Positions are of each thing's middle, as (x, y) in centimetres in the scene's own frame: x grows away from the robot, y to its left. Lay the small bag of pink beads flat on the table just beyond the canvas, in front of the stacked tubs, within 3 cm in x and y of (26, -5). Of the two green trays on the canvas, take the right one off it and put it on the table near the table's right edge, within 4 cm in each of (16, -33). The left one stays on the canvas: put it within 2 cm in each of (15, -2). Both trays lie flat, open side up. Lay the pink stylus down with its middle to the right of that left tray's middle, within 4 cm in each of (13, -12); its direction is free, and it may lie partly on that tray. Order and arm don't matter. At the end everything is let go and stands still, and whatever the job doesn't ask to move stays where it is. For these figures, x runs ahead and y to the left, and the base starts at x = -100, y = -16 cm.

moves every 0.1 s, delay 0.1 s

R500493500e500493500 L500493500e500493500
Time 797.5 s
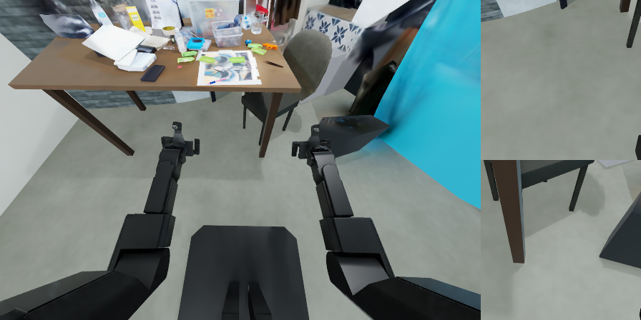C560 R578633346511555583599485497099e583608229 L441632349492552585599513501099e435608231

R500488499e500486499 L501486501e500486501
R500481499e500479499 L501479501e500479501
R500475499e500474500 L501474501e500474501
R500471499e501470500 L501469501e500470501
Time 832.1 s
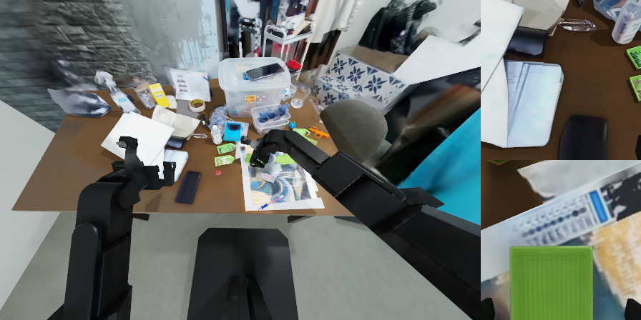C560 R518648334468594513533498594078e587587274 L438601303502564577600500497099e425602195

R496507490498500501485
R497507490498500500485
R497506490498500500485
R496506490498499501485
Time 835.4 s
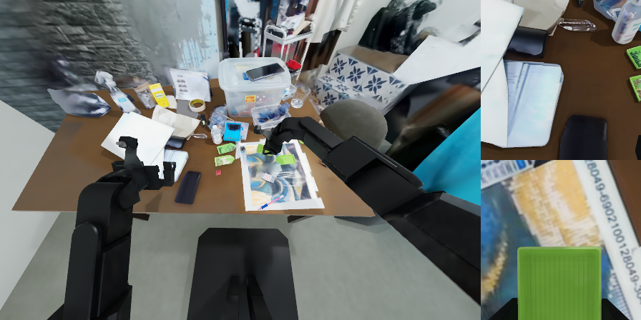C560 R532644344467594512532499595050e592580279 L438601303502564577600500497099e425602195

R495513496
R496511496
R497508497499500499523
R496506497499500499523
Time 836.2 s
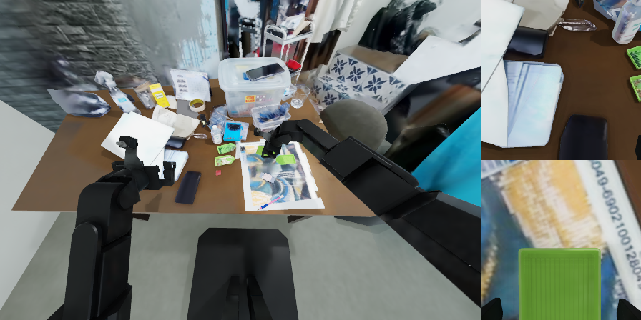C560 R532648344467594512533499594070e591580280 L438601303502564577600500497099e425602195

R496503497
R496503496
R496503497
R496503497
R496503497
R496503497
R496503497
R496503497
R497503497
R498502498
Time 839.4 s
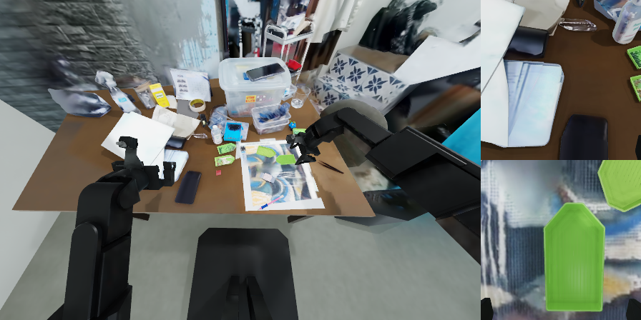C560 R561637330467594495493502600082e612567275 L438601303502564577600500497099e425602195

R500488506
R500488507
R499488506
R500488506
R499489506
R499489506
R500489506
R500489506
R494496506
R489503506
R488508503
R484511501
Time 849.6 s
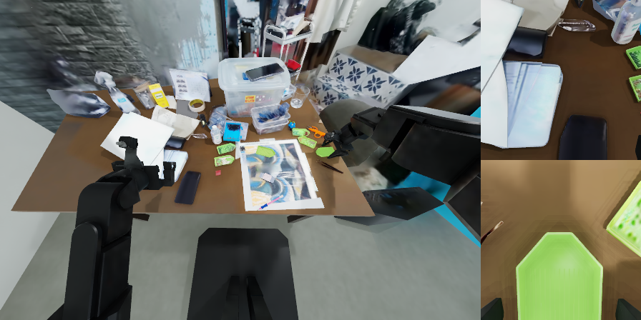C560 R607648342468595499492499600070e601552292 L438601303502564577600500497099e425602195

R496501498
R496501498
R496501498
R496501498
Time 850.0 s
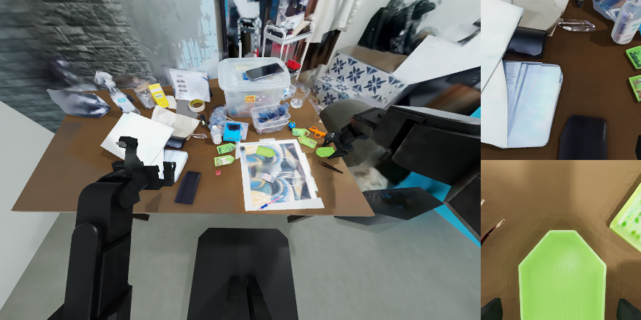C560 R607649342468595499492499600070e601552292 L438601303502564577600500497099e425602195

R496501498
R496500499
R496501498
R496501499
R496501498
R497501498
R497501498
R497501498
R497501499
R497501498
R497501498
R497501498
R497501498
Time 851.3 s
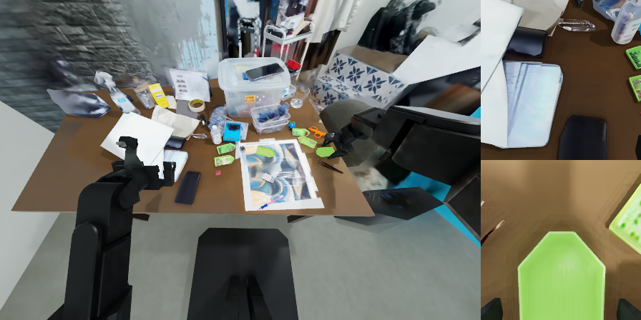C560 R607649342467594499492499600070e601552292 L438601303502564577600500497099e425602195

R497501498
R498489498
R500477498
R489461495502497504500
R478453491502495504500
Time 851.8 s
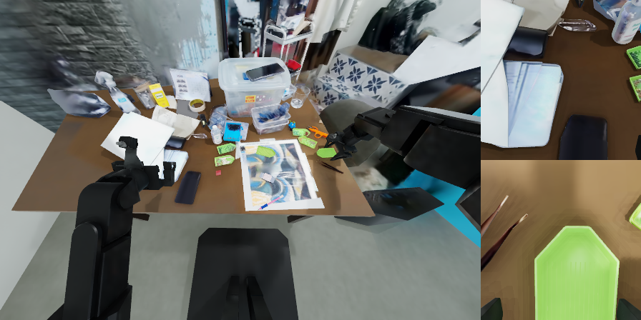C560 R609646337470595495494503600070e608550288 L438601303502564577600500497099e425602195

R455458485504491506496
R441472477505489506500
R433486466503487507493
R437499454500487505500
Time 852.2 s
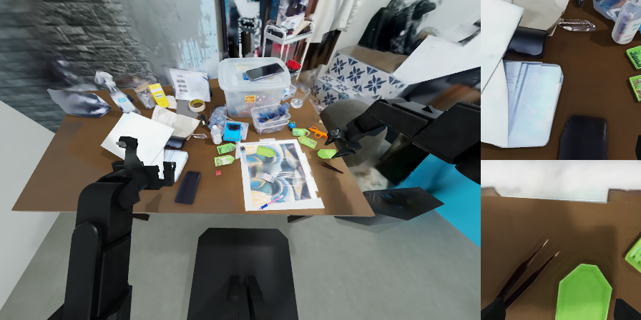C560 R596634331470595496487500599066e623546276 L438601303502564577600500497099e425602195

R442496457501488504494
R446491461501489504500
R447492461501489504494
R447493460501489503500e500508494
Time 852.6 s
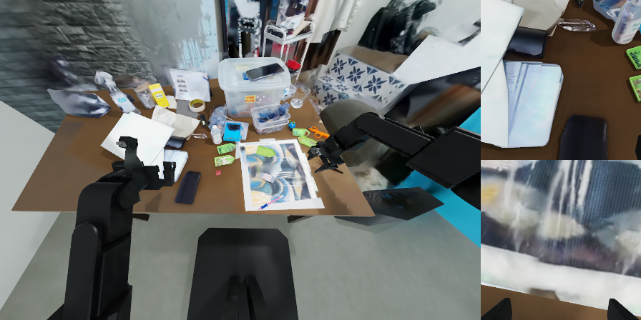C560 R575636315470595491474501597058e625555268 L438601303502564577600500497099e425602195

R445494459501489504494e497508498
R448495456501488502500
R448495457499490503495
R449496457499489504500
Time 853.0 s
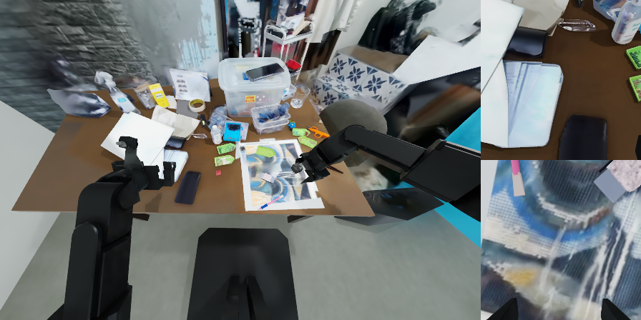C560 R557635301471595489464500593050e624559267 L438601303502564577600500497099e425602195

R457495465500492504500
R463495467499494503500
R470495473499495503500
R473495477499496503500
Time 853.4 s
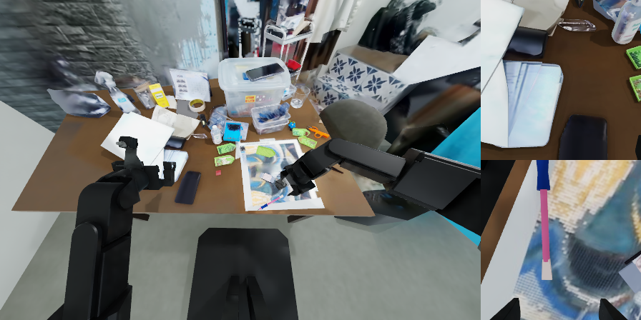C560 R543636291472595487457499590048e619564268 L438601303502564577600500497099e425602195

R484495485499498502500
R491495489499498503500
R496495494
R497495495
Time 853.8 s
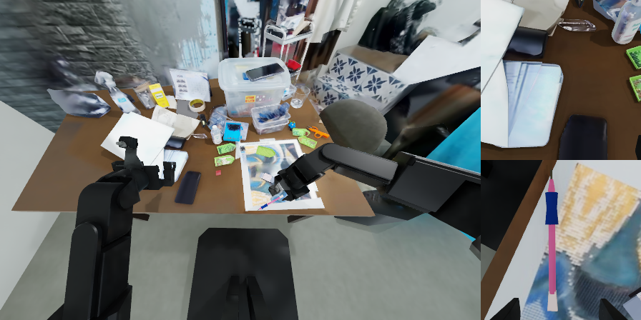C560 R538636287471595486455500590048e617566269 L438601303502564577600500497099e425602195

R497495496
R497495496
R497495496
R497495496
R497495496
R498496497
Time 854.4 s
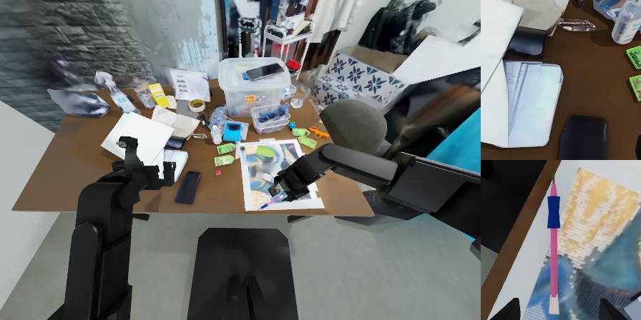C560 R538635286471594486455499589048e617566269 L438601303502564577600500497099e425602195

R498497499
R499497500
hold
hold
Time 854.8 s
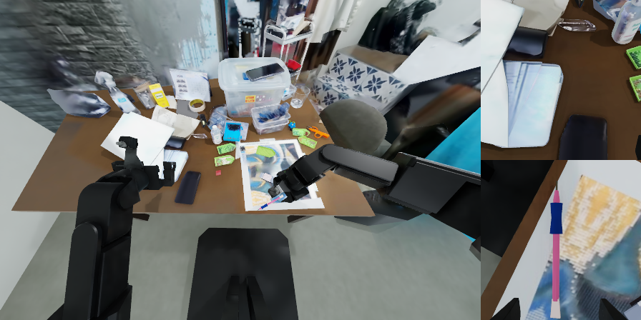C560 R537635286470594485454499589048e617567268 L438601303502564577600500497099e425602195

hold
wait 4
R496508497
R492515494
R490520492
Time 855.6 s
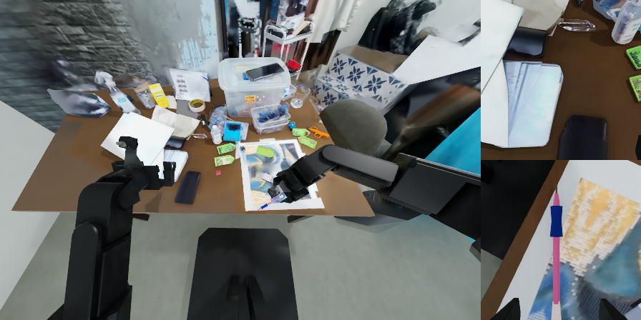C560 R536636285469594485455499589048e617568268 L438601303502564577600500497099e425602195

R487520493
R491520497
R496520497
R498519498
